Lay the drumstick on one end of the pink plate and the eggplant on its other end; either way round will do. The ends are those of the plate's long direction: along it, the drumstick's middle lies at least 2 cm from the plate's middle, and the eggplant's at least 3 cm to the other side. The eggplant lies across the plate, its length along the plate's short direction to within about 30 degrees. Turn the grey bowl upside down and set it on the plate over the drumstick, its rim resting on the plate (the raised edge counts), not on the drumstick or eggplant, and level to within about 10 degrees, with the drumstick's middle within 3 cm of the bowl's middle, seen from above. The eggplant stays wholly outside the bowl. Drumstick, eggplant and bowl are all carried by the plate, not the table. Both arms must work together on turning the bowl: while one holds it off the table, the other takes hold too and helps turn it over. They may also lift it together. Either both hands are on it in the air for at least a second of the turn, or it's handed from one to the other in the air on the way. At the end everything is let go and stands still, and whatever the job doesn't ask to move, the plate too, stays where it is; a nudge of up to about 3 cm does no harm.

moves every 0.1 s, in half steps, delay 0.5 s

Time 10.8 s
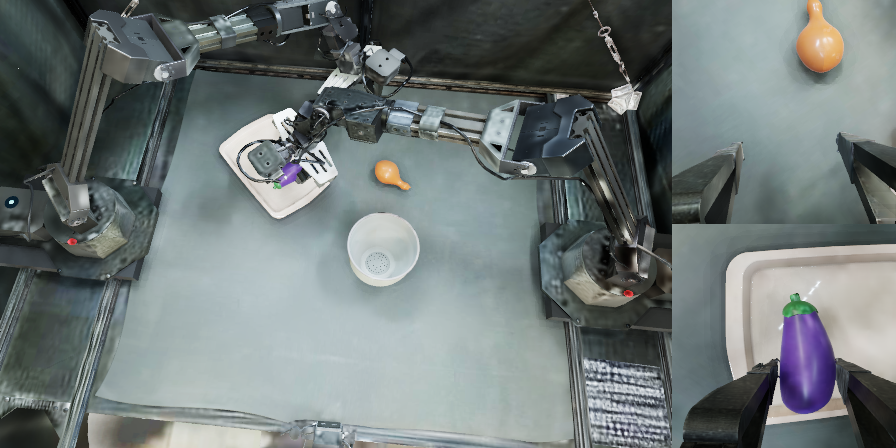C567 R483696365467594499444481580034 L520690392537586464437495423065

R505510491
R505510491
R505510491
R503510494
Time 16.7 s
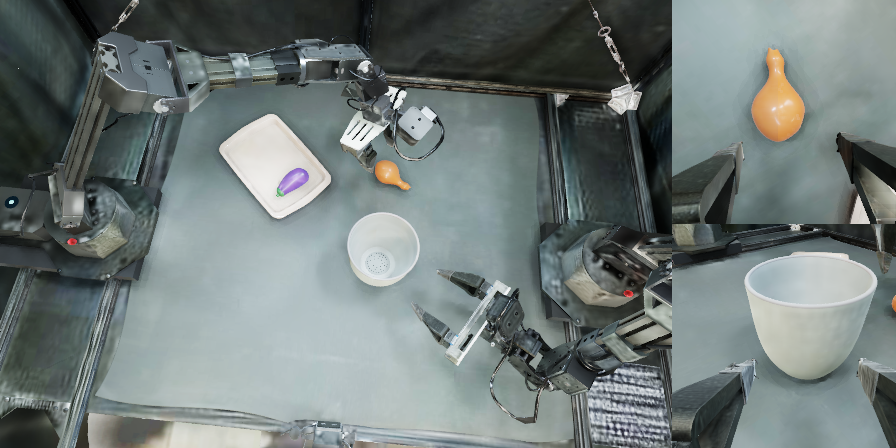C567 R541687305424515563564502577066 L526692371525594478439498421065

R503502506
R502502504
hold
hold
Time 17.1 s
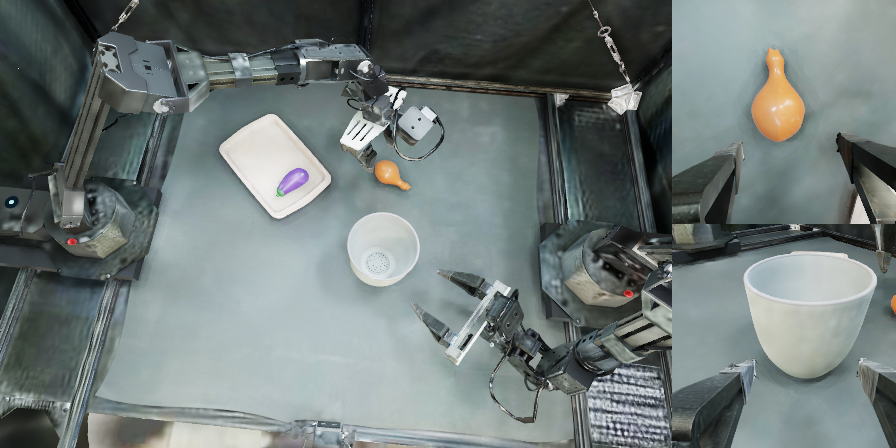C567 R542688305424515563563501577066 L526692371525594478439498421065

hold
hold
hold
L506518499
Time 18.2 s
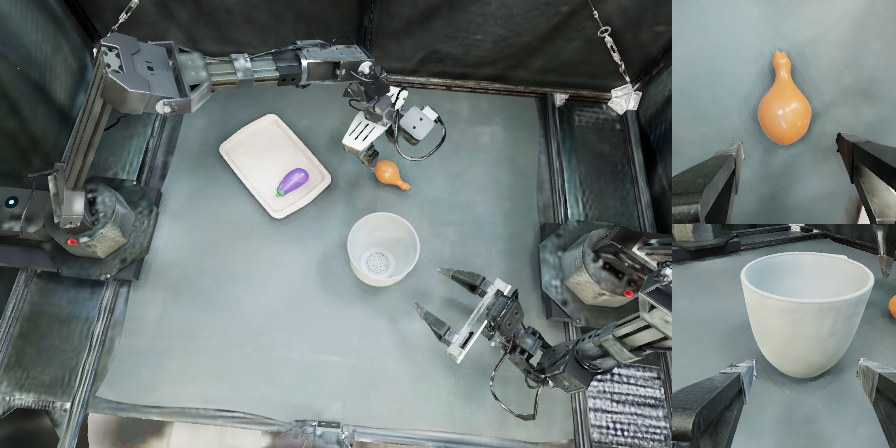C567 R542688306423514562563499578066 L528694372526594479440499420065

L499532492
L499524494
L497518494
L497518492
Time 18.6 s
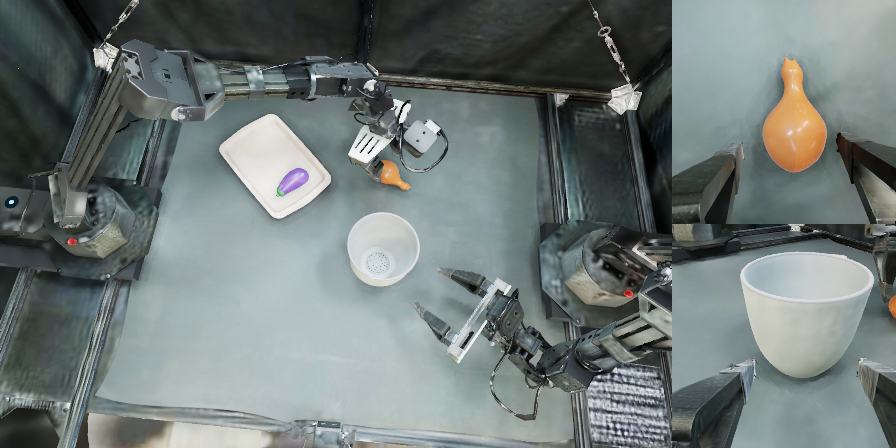C567 R542688306423514562563499578066 L531702371527594480441500420065

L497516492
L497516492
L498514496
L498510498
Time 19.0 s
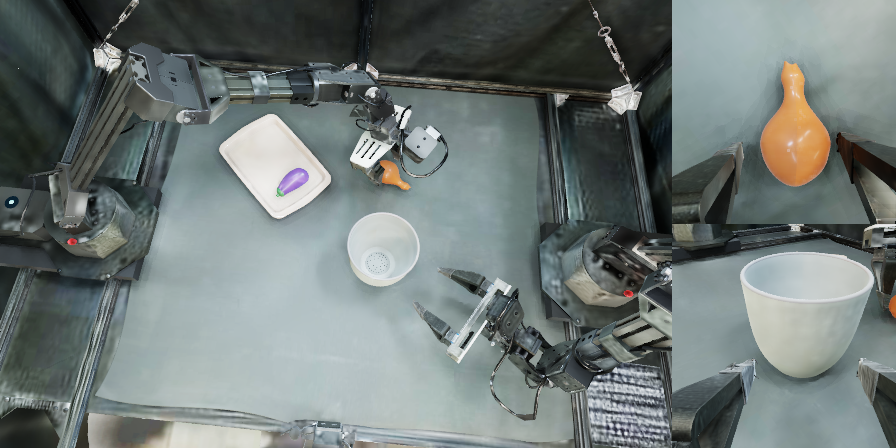C567 R542688306423514562563499578066 L531705370527594480441500420065

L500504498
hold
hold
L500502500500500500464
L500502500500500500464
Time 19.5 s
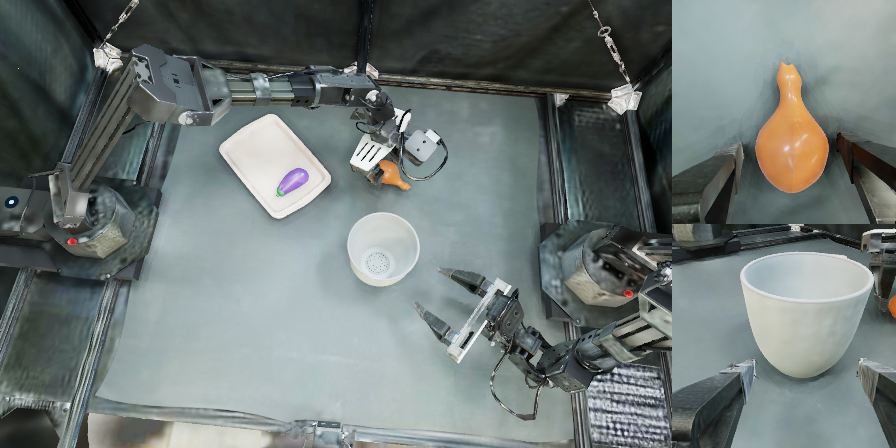C567 R542688306423514562563499578066 L531707370526594479441499420065

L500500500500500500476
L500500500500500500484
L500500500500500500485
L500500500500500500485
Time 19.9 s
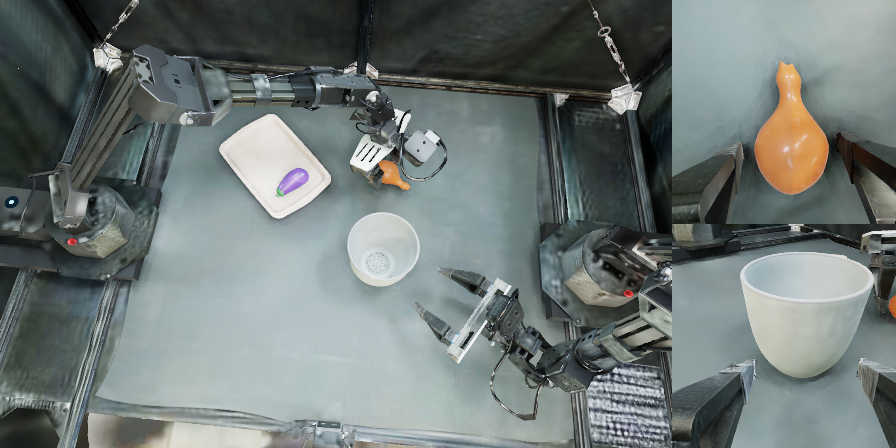C567 R542688306423514562563499578066 L531707370526594479441499420059

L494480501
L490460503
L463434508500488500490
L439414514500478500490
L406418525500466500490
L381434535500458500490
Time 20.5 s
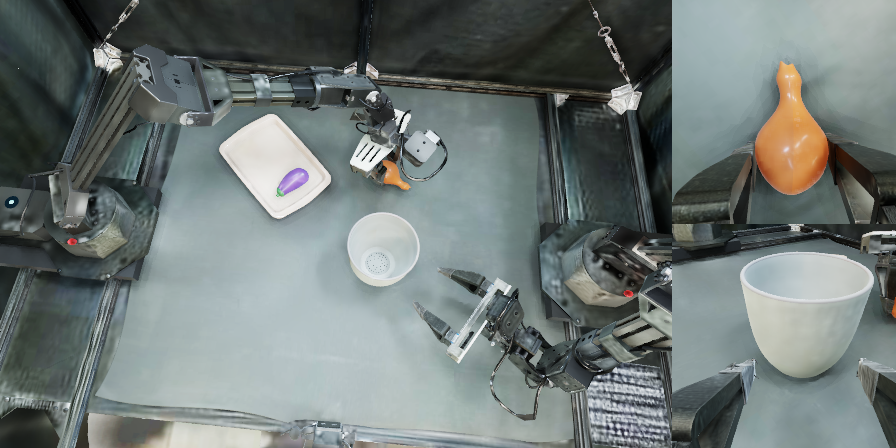C567 R542688306423514562563499578066 L531707370526594479441499420045

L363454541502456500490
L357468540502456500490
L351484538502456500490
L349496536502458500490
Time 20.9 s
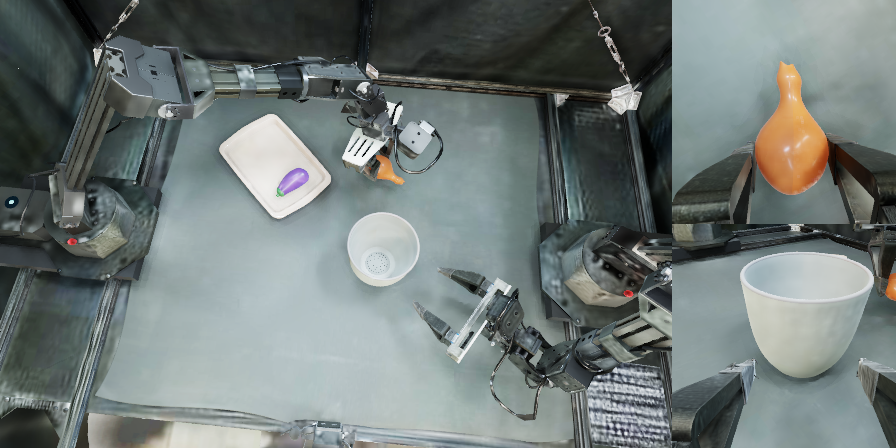C567 R542688306423514562563499578066 L524698369526595480447497415045

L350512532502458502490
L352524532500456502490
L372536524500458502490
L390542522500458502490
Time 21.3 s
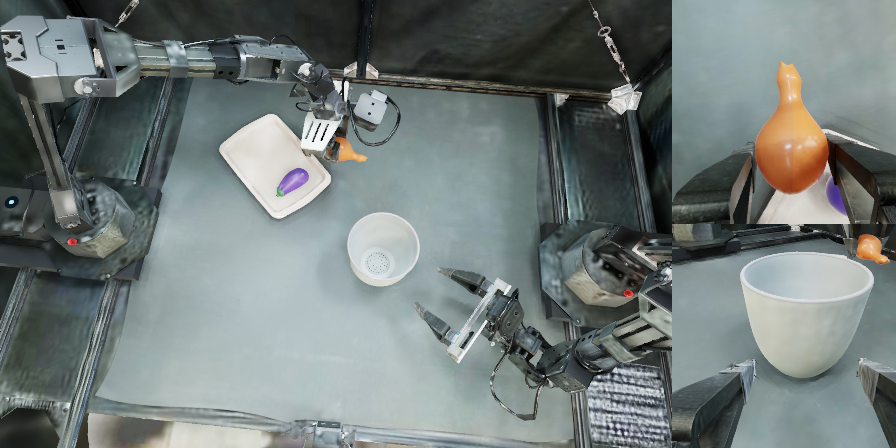C567 R542688306423514562563499578066 L502690374530595488471497404045

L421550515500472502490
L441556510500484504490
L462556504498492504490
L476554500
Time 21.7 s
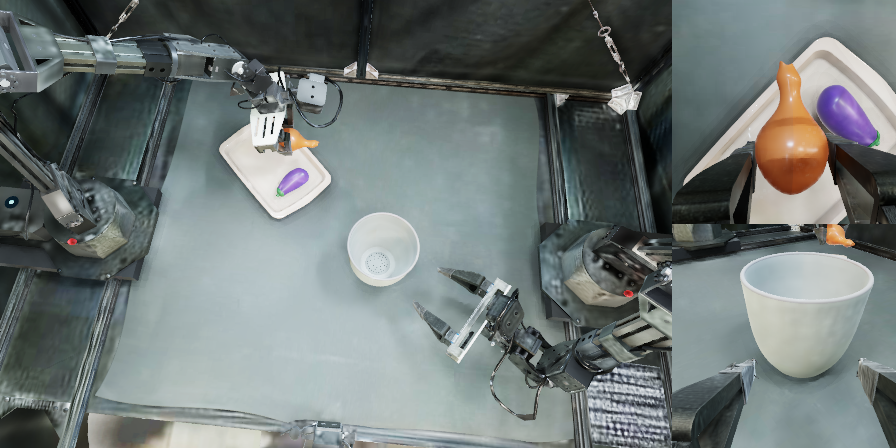C567 R542688306423514562563499578066 L479691379533594498497498400045

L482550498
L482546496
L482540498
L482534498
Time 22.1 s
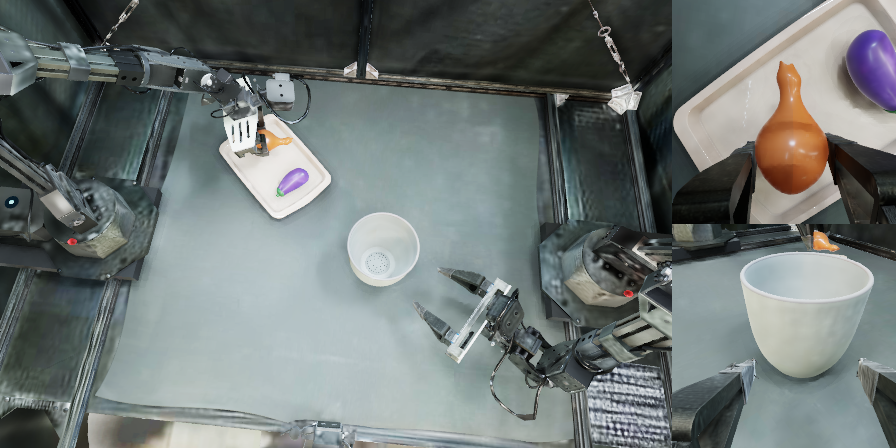C567 R542688306423514562563499578066 L467697382534594504514499401045

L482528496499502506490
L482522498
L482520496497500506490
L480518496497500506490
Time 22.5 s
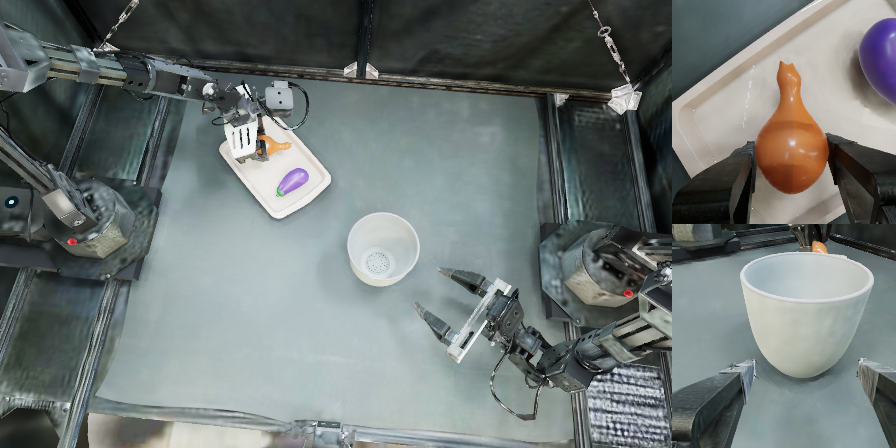C567 R542688306423514562563499578066 L467702382534594504515499401045

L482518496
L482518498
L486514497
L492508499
